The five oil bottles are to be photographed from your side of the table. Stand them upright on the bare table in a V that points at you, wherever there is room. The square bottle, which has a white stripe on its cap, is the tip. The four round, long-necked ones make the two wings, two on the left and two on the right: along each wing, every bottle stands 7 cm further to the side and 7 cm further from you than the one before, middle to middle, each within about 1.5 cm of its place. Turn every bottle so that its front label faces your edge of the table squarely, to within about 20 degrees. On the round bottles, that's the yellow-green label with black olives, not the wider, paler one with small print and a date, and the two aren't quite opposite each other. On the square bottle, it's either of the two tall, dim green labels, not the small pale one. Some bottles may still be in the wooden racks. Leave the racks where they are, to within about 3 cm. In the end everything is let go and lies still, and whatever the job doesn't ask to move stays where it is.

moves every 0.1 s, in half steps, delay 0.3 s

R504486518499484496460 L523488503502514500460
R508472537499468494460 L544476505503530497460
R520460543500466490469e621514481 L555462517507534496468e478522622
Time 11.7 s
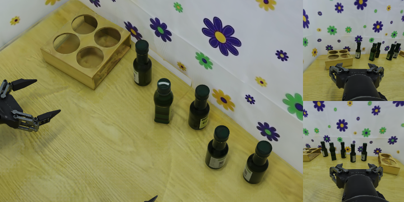C558 R516742338552530580583502445103e422714206 L443742405576530558562496421104e321715300

R521458547502466489488e623510491 L559460518508536498487e488520630
R521462547500468492500 L563460515507534496500
R526464545501472494500 L558462520505528495500
R522470536503478493500 L547474518503522497500
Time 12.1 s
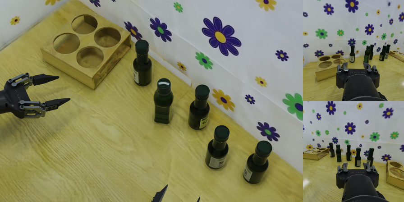C558 R517736345535528589593499464064e438716204 L453736405587527541544497410065e319719315

R524476536501480496500 L551476517503522497500
R521478540502478498500 L559476516503526497500
R526476541501478496500 L556476522503524497500
R525484540500478498500 L559482524502524498500
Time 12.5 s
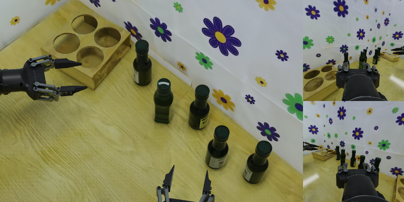C558 R520729354518526595598495483063e458718207 L465728408594523524524500403064e323722336

R528486541498478498500 L563486525500526500500
R528488541498478498500 L561486527500524500500
R529488541496476499500 L562488531501524504500
R533492540491474498500 L564494531502528508500
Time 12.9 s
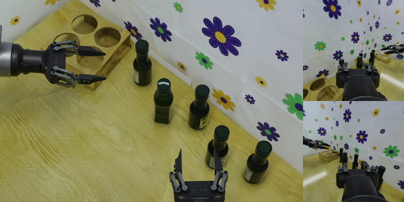C558 R524724363502526597600493500063e475717214 L477723411598521505505501400064e332724354

R532492532491480498500 L550494532504522507500
R533494530489480496500 L544500531505520515500
R529498530483474496500 L545504527505526521500
R538494524478474493500 L535494529508526525500
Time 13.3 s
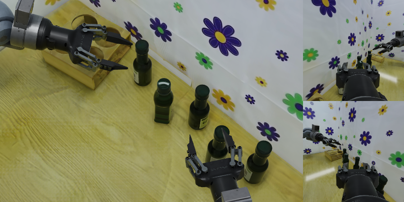C558 R528722370486529595598492517063e490715223 L489720415597523488487502401064e345721372

R535492519477476491500 L521500528510522528500
R529494510475478489500 L511500520513520530500
R526494505473480488500 L505498515515520530500
R525492501472482486500 L499496513515518530500
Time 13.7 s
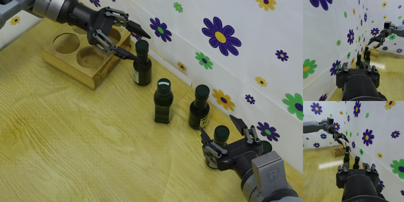C558 R533721375468542585592492538063e508706237 L498720420587539471467503406064e360710391

R520490498474482485500 L496494511515518530500e537414555
R515490495474482485500e547422539 L495496507517518529500e536408551
R513490495474484483500e545416537 L490496512519518531500
R516492490471484482500 L488496509519518531500
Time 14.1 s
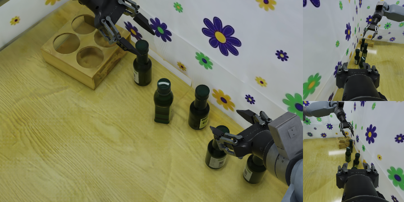C558 R537720376462559571585493552063e519695248 L498719422574557464454504411064e369698402

R512492491473484481500 L493494504517518529500
R507490494475484481500 L492496502516518527500e546416521
R507492492473484481500e528400535 L491496504518518527500e541404520
R511492494473484479500e525384538 L486496511523518528500
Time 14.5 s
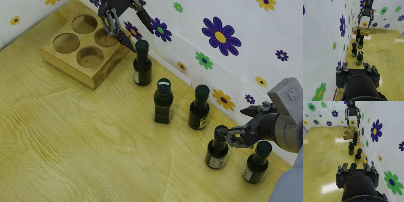C558 R539719373462578550575495565063e527679258 L496719423551578464440502420064e379679411

R519492492472484477500 L492496508521518528500
R521494493475488479500 L494498511523518528500e560386495
R523498493474490477500 L495498522524516527500
R533500491474498475500e492416549 L498498527528514525500
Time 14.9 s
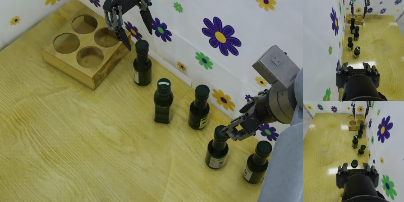C558 R540718371468590529566499575063e532661266 L494718423529591470429499429064e389660413

R539502491474504475500e488428550 L500502527528514525500
R546506488476512475500 L503506524529514522500e567440463
R548512487480516474500 L504506528531512522500
R540514487482516475500 L504508526531510518500
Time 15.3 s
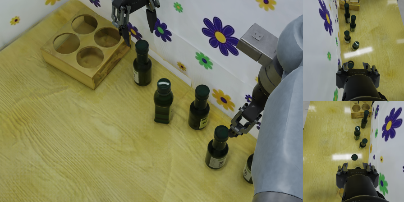C558 R544718370480597512562503578063e532645275 L494718425511598482422497437064e400643411

R530514489483514479500e483462534 L506510519526508515500
R523510493486510485500e483460533 L503508514521508512500e533476474
R525506492489510486500 L502508510519508510500e527472476
R521508491492510490500 L500506516518506508500
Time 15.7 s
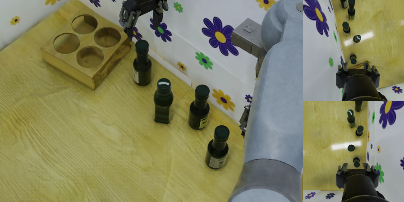C558 R553721367500600496571503570063e529638284 L495720430494600505417498445064e414634403

R515508493492508490500 L500510510516506507500
R513508493492508490500e484470528 L500510508516506507500
R507506496494504493500e483464524 L500504502511504504500e515482484
R515500495494506491500 L500506502513506505500e515478482
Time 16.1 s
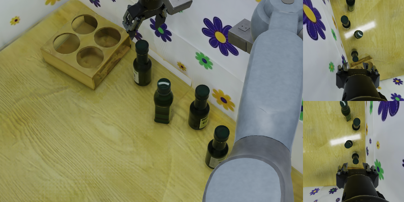C558 R557723365509599488576501565063e526633289 L496721432488598519414499449064e419630399

R515502493492508490500 L496506511520508508500
R509504496492506493500 L498510502516508507500
R503502497e487484517 L498504500507504503500
R505502497e492482508
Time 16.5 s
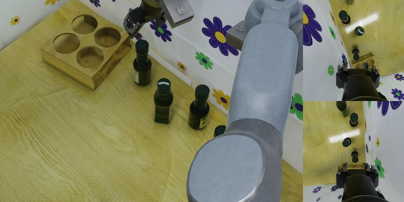C558 R559724364514598483579500561063e524629294 L496723434485594529412501452064e421628396

R508496498
R502496502
hold
hold
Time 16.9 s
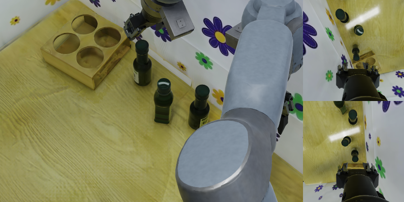C558 R560725363515597480580500559063e522627297 L496724433484593534411501454064e423627395

hold
hold
hold
R498520502 L495518495500508500500
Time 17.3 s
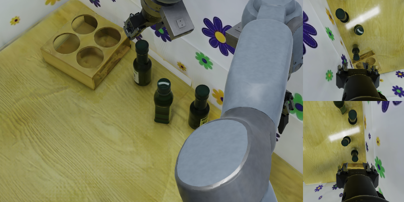C558 R560725364515597480580500560063e522627297 L496724434484593534411502454064e422627395

R499538504 L492536490500516500500
R496534501 L491530488498512502500
R496526499e491494514 L495528489498512502500
R498522502e489488515 L499528496500514500500
R505522497 L497530495498512500500
R502518498 L497522497498508500500
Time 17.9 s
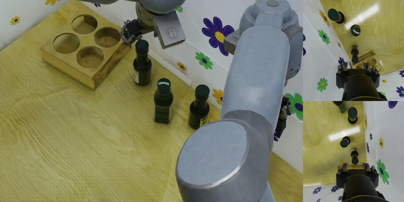C558 R559730364515597480580500560063e522630298 L495728433487592536408502462064e420628397

R499518496 L500516498
R500516498e490492512 L498516498500504502500
R498516498e489490515 L500518498
R503508497 L499516496
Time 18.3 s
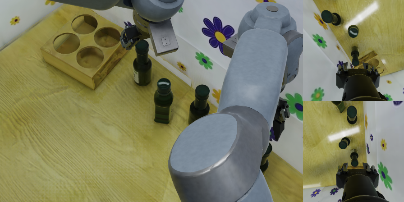C558 R560733364515597480580500560063e520629300 L495732433490593536405502468064e419629398

R502508498 L501514496
R500512498 L502512498
R500512498 L502510498
R500508498e493496508 L502504498
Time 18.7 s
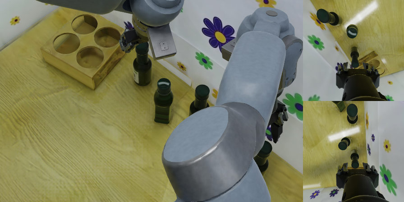C558 R560736364515597480580500560063e519628302 L494736433490592537405501469064e420631399

Re493492508
hold
hold
hold
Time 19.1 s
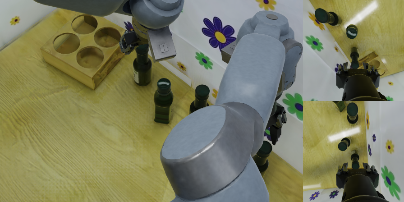C558 R559738364515597480580500559063e519628303 L494737433489593536405501470064e420632399

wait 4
R500500500500500500460 L502500500500502500460
R500498500500500500460 L500500500500502500460
R500498500500500500460 L500500500500500500460
R500498500500500500468 L500498500500500500466
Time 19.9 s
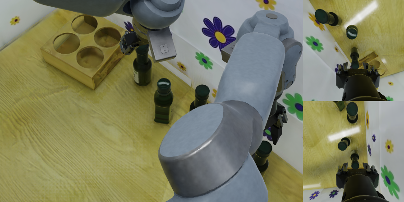C558 R560738364515597480580500560057e518628303 L494737432490592537405501470059e420632398

R500498500500500500470e490486508 L500498500500500500469
R500498500500500500470e488484511 L500498500500500500469
R502486500500492498470 L500486500500506500469
R500474500500486500490 L500474500500514500490
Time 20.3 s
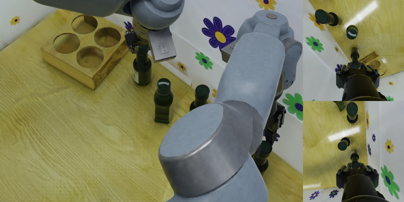C558 R559738364515597480580500559032e518628303 L495737432490592537405501470032e420631399

R500464502500474500490 L501464504500526498490
R500462502500464500490 L503462503500536498490
R500478498500478500490 L500476498500522500490
R499494496 L501490496
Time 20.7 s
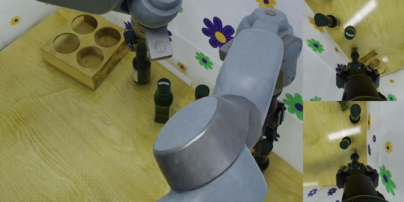C558 R560735364517597481575500566032e517624303 L494734432492593537402501478032e418629399

R499504496
hold
hold
hold
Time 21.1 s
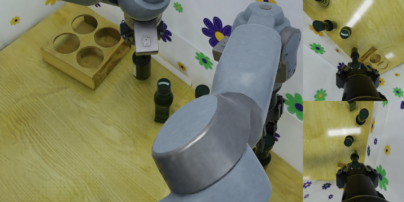C558 R560731365519597483566500575032e517620301 L494730432497593538400501490032e414625401

hold
hold
hold
hold
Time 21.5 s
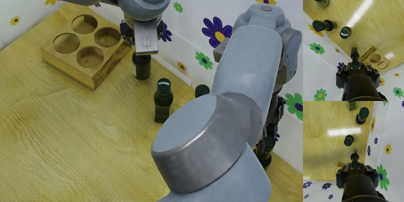C558 R560731364519597483566500575032e517619301 L494730432497593538400501490032e414625401

R498498498500484500490 L501498494500516500490
R495496497500468500490 L499496488500530500490
R494496493500464500490 L494498483500534500490
R494496491500464500490 L492500481500536500490
R494498489500462500490 L489502478498536500490e459496519
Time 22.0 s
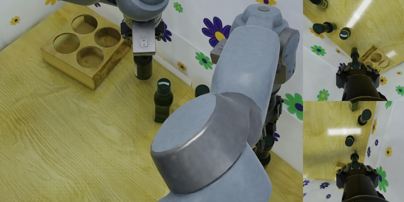C558 R559731365521597485559500580032e517618300 L495730432501592538400501498032e412624401

R494498489500462500490e513488464 L489500476498536500490e457498520
R491498488498462500490e513492464 L491500467498536500490
R486498493498462502490 L491498461498536500490
R486496493500462502490 L487498462498536500490
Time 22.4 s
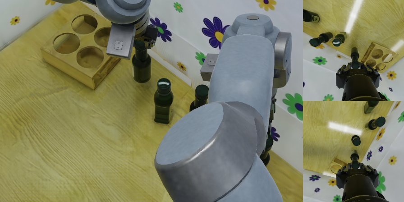C558 R559730364525597492535499594032e518614294 L495729428511592537403501525032e405621404

R490494490500464500490 L484500465500536500490
R489496486500464500490 L485502462500536500490
R485498489500462500490 L485502460498536502490
R486498485500462500490 L484502463498536502490e464504512
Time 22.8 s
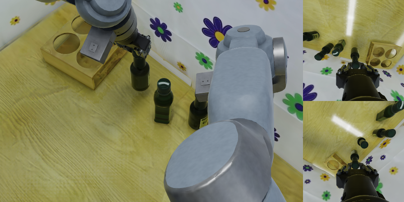C558 R557729362525597499507500600032e520611287 L494728421520592532413502550032e398619406

R484498483500462500490e511498457 L486500464500534500490e462508515
R484498483500464500490e513500456 L489502459498534500490
R481500488500464502490 L490502455498536500490
R481498488500462502490 L489498461498536498490
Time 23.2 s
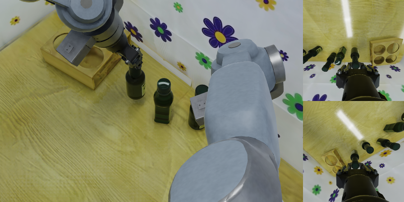C558 R555728361525597505482500598032e520608281 L492727415527592527428500569032e392617408

R486498485500462500490 L487500462498536500490
R486500485500464500490 L485502462498534500490
R485500487500464500490 L487504462498534500490
R485502487498462500490 L487504462498536500490
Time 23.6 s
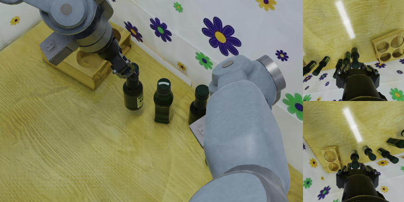C558 R552728358522597513452500588032e522608272 L490727406534592518452501587032e385617409

R487502487498462502490 L491502461498536500490
R489502488500464502490e508512463 L491502461498534500490e496480493
R489502488502464500490 L493502461498534500490e503470487
R486502491502464500490 L492502465500534502490
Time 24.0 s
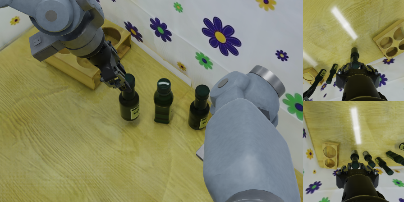C558 R549728356519597517431500573032e523607266 L488727400537592509474501596032e381618410

R486502491500464502490 L494504462500536502490
R489504494500464502490e494490493 L493506461498536500490
R489506494500464500490e490482502 L497506460498534500490e520466481
R496504491500462498490 L498506462498534500490e531454473
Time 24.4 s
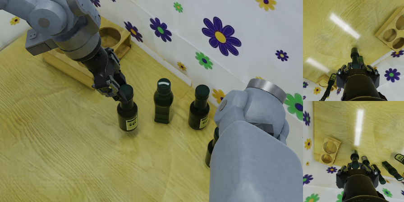C558 R546729353512597522412500548032e525610259 L487727391538593498503501600032e381614409

R494504491500464500490 L497504470502536500490
R496508493500466500490e492482510 L499508476500534500490
R495508495500464500490e485470524 L502508471498534502490e533480481
R501504494500462498490 L503510475498534500490e538478477
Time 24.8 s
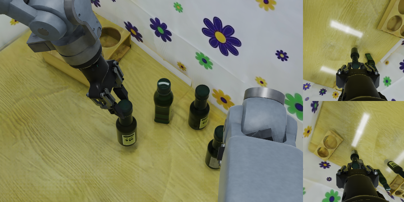C558 R543730352505597525402500520032e524609258 L487728383536592488530501595032e385609406

R503504495502464500490 L504508481500534500490
R501506496500464500490e488482529 L503510485500534502490
R502508498500464500490e487480536 L506510480500534500490
R505506497500464498490 L505512487500534500490
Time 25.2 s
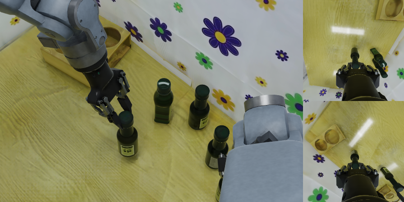C558 R541731350498597525400500492032e522606260 L487729376531592478555501584032e391606403

R507506496500464498490 L503512487498534502490
R502508498500464500490 L506512490498534500490
R502508500500464500490 L507512492500534500490
R504510499500464500490 L505514495500532502490
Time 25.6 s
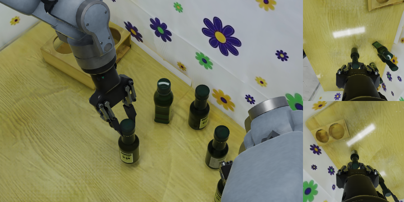C558 R540732350491597524406499465032e521603265 L488731372524593471575501566032e397607401

R504508499500462500490 L505512493500532500490e522532507
R506510499500474498490 L505514497500524500490e511534514
R504514501502486498490 L507512492496514501490
R500514500502488500490 L507510494498510500490
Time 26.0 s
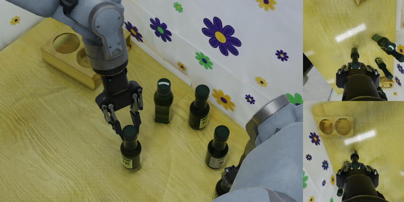C558 R539734349484597520420499440032e521605269 L489733371515593466590501544032e404609399

R502516500 L505512495
R502516500 L501514494
R502510502 L499510496e493522514
R502504502 L499504496e491518514
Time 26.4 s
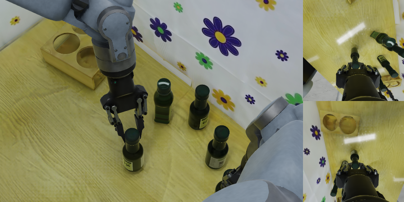C558 R539736349482597518428500431032e522606271 L490735370512593465594501534032e407614400

hold
hold
hold
hold
